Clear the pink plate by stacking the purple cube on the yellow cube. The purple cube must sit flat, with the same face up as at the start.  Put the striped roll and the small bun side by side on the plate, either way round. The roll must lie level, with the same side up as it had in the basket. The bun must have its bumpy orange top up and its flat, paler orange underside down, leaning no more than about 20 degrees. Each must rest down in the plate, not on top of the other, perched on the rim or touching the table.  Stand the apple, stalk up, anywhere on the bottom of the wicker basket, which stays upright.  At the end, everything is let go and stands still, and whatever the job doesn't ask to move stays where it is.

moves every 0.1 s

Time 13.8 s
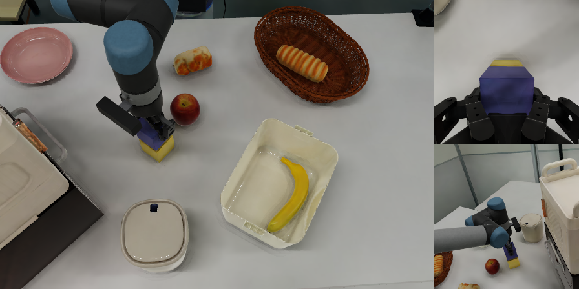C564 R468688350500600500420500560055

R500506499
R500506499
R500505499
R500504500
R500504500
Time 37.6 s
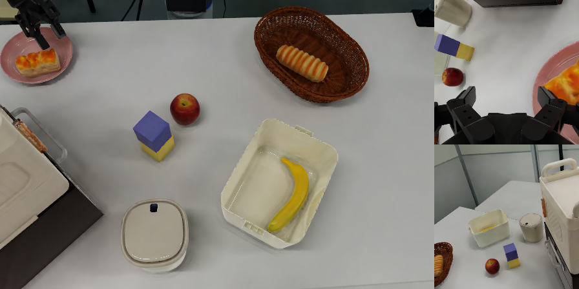C564 R403687410548567443424564510085

R582506455488446528500
R586506458486443528500
R591506460485440528500
R594506463483438527500
R597506466482435527500
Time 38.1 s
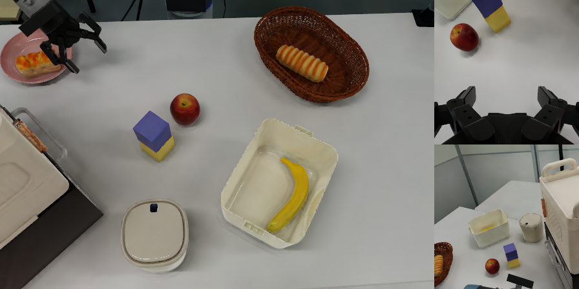C564 R429689397555576465419537454085

R599505470481433525500
R601504474480432524500
R603503479479430523500
R604502483479429521500
R605502488478428520500
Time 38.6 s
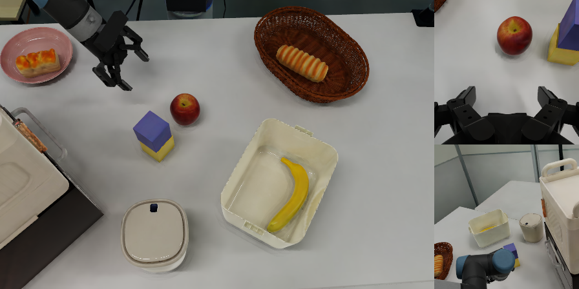C564 R457691390553584485460509409085

R605501492479427518500
R604500496479427517500
R603499500479426515500
R602498504480427514500
R600497508480427512500
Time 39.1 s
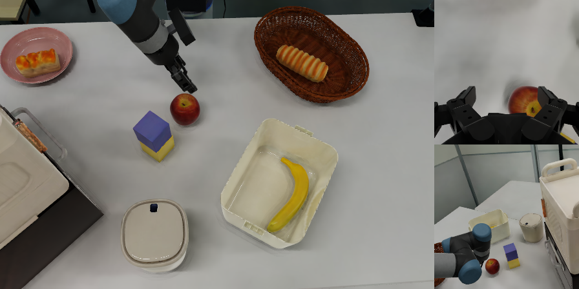C564 R491691388539592504542486411085

R598496512481428511500
R596495516482429510500
R593495519483430509500
R590494522484432509500
R587493524485434508500
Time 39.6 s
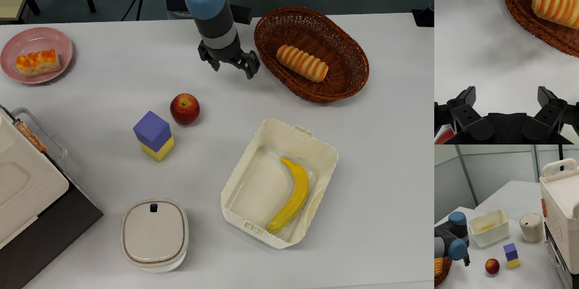C564 R517690392525596510589481460085

R583493526487436508500
R579492528488439507500
R574492529489442507500
R569492529489445506500
R564492529490449505500
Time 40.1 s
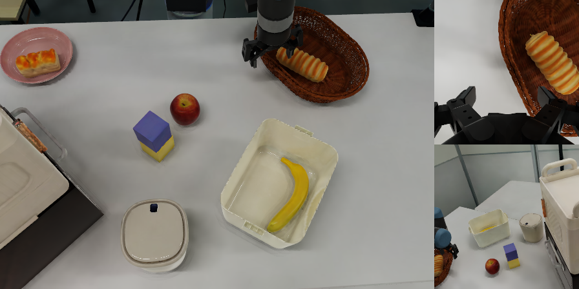C564 R543688401510599508595488530085

R559492529491452505500
R553492528492456505500
R548492526493461504500
R542493524494465504500
R536493521495470503500
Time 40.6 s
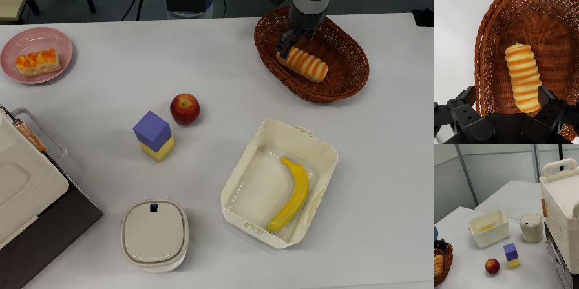C564 R557686409503600504575495566085

R530494518496475503500
R524495514497481502500
R517497510498486502500
R511498507498491501500
R507499504499495501500
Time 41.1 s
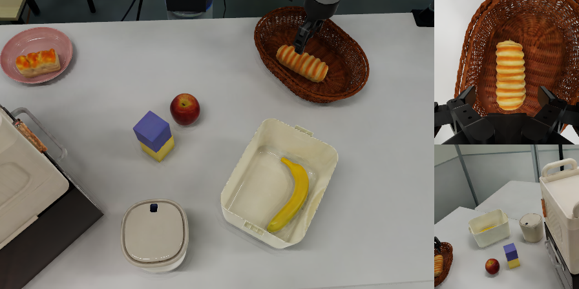C564 R564684413500600501558499581085

R504499502
R502499501
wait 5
R502517499
R505551498
R506585500500501500500
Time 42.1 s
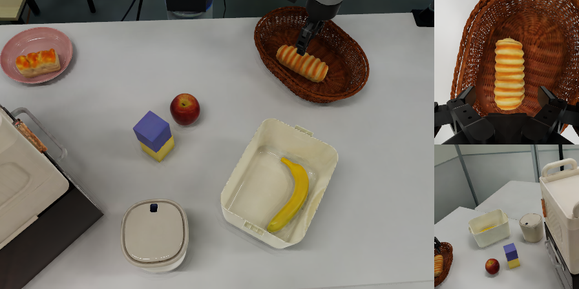C564 R566688413500600500557500582085

R505594503
R503576504
R501552505
R500530504
R499517503
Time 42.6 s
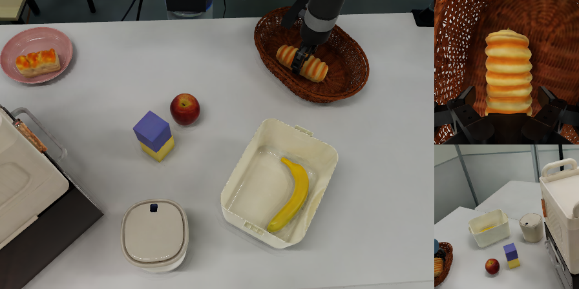C564 R567707414500600500557500582085

R499510503
R499506503
R499504502
R499503502
R500501501
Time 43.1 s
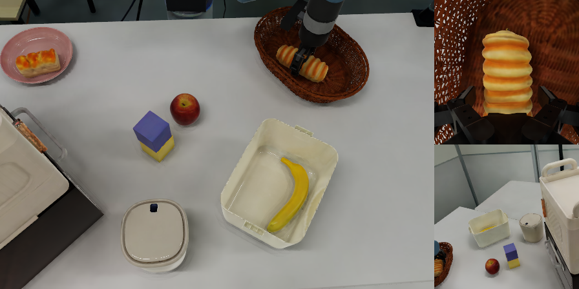C564 R567709414500600500558500582085

hold
hold
hold
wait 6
R500499499500500499460
R500499499500500499460
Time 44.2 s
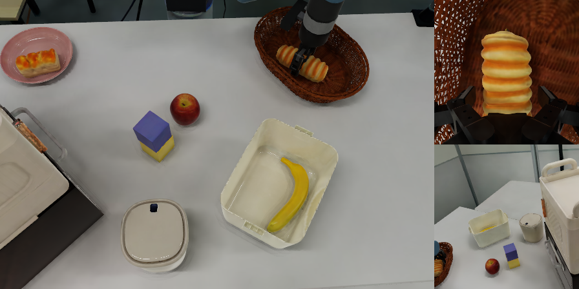C564 R567709414500600501558500582085

R500499499500500499460
hold
R500499499499500500460
R500500500499500500460
R499500500500500500460
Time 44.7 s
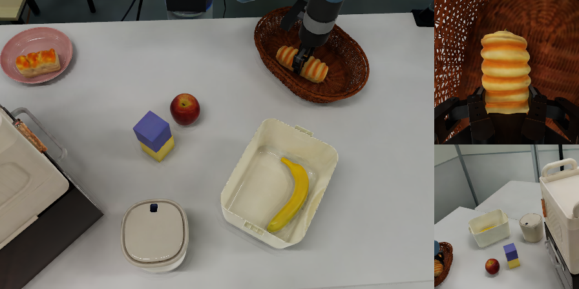C564 R567709414500600500558500582051

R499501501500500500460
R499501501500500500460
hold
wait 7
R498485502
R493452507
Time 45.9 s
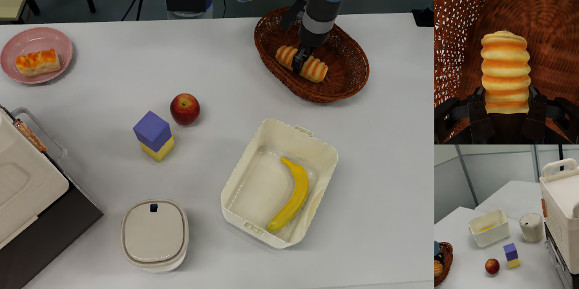C564 R567708415500600500558500582051

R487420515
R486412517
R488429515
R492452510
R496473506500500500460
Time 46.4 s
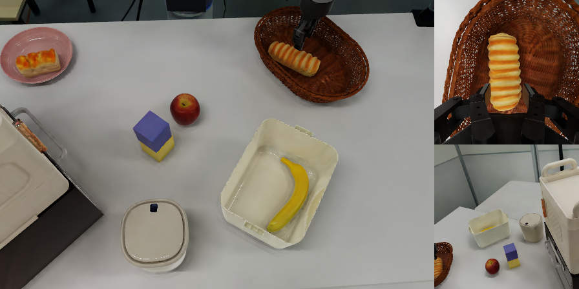C564 R563689419500600500558500582045

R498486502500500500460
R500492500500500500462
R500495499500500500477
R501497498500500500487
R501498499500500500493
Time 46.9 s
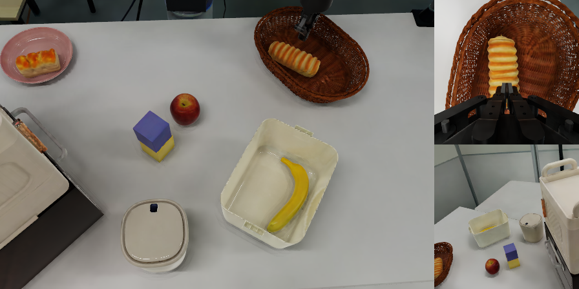C564 R563685419500600501558499582001

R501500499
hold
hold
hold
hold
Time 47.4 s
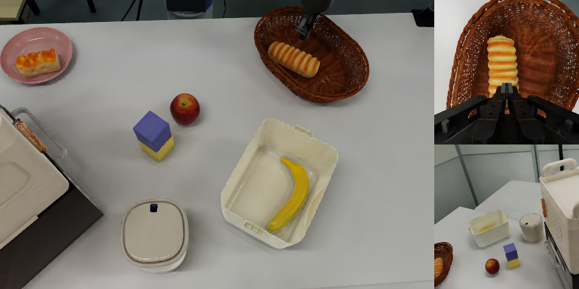C564 R563685419500600501558500582001

hold
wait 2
R499505500500500500540
R498507499500499500540
R497510499500499500540
R496511499500499500540
